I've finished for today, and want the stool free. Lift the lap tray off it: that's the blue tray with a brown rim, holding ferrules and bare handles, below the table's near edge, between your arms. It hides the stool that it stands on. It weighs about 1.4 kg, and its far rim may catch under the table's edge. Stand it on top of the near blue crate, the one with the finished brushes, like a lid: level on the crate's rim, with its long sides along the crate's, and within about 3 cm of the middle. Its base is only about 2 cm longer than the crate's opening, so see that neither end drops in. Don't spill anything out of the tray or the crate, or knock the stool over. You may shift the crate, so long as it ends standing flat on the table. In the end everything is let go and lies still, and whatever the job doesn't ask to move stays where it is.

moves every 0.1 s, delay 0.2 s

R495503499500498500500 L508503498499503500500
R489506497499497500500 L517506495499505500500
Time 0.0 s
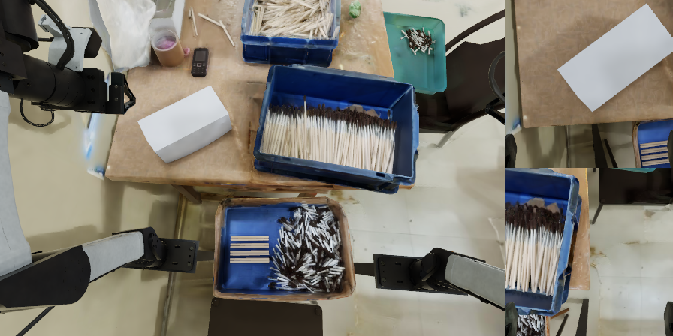C571 R615598315495587549600505500098 L431600322504592540600498494098

R482510493499494500500 L529512490498509501500
R476510490500492499500 L536514485498511501500
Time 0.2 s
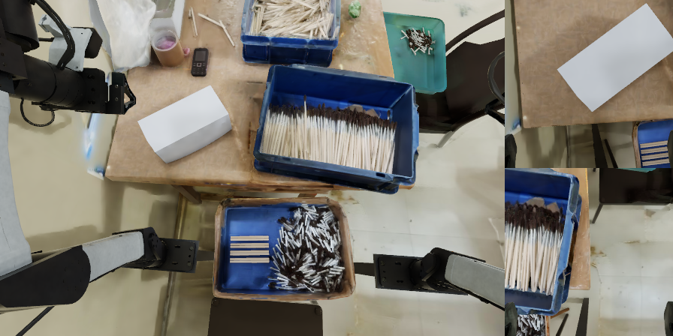C571 R614599314495588548600506500098 L432601322505592539600498493098

R480506490501494499500 L528508487500508501500
R480506489502494498500 L526506486501508501500
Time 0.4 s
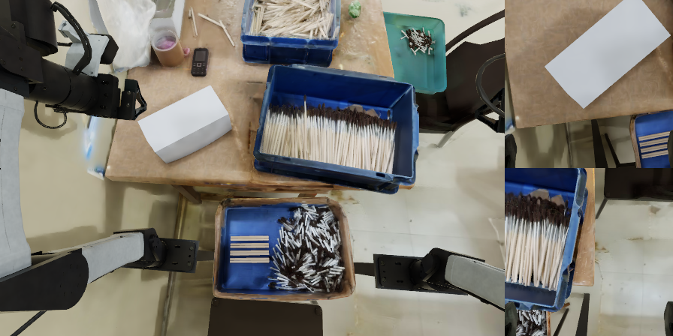C571 R611602314492589546600506504098 L437604320507593535599498486098

R480508488501494498500 L528508485501508501500
R477512485500492499500 L534513481500511501500
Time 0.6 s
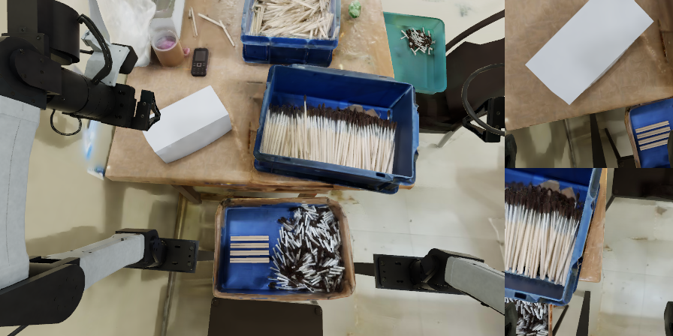C571 R607604312490589545599506509098 L443605318509594534598498480098

R485506490501495499500 L523508486501507501500
R485507488501495499500 L521508485501506501500
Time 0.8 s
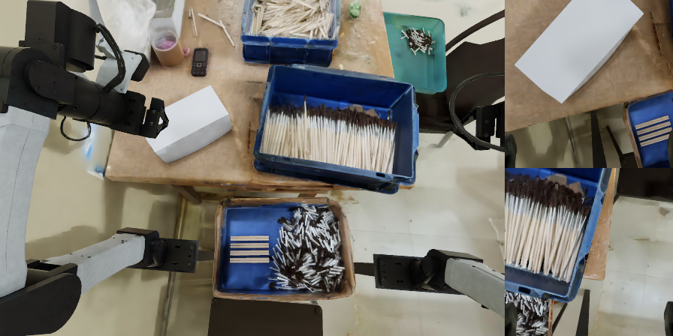C571 R603606309489589544599506514098 L448608315510594532596499473098

R482509486501494498500 L523509483501507501500
R477513480500491498500 L529513477500511502500
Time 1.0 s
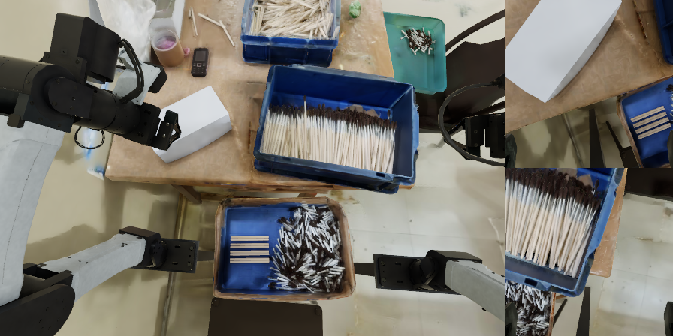C571 R600608307487590542598506518098 L452609312511595530594499467098

R484507485501494499500 L520508483500507501500
R486507485501494499500 L518508483501507501500
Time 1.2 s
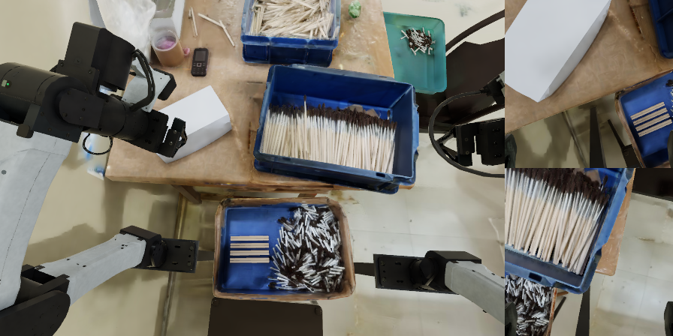C571 R596610305486590541597505523098 L456612308512595529592500462098

R484510483500493499500 L520511480501508501500
R478516477499490498500 L525515473500512502500
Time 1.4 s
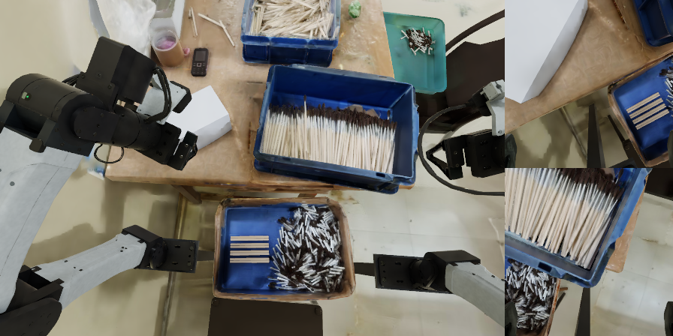C571 R593612302484590540596505528098 L460613305513595527590500456098

R485510483500493498500 L518509481500508501500
R487510483500493498500 L516509481501507501500
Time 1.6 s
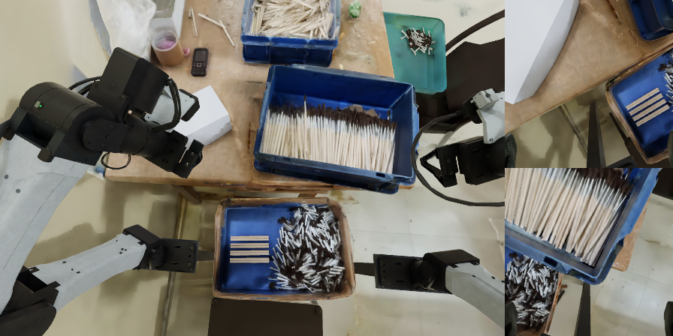C571 R590614299482591538594504533098 L464616301513596526586501450098

R486511481500492498500 L517512478501508502500
R483516476499489497500 L521516472500511503500
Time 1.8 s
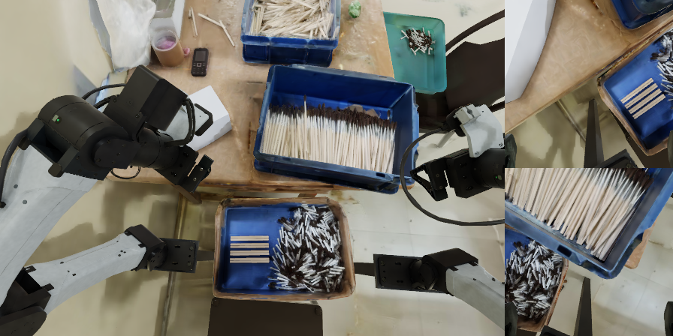C571 R586617296481591536592504539098 L467618297514596524583502444098

R481517473499487497500 L521516470500512502500
R483517473499487497500 L520517471501512502500
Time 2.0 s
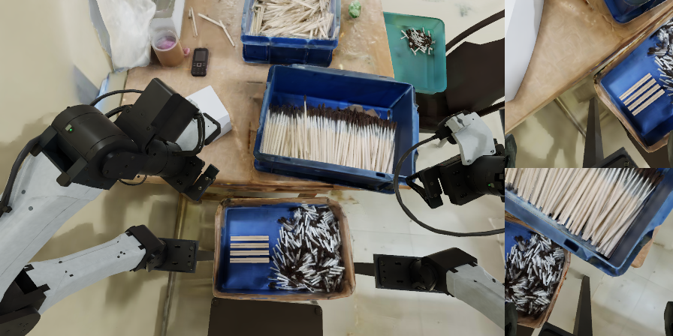C571 R584619292480592534589503545098 L470620293514596522578503438098

R485516475499488497500 L517515474501511502500
R486517475499488496495 L516515473501511502500
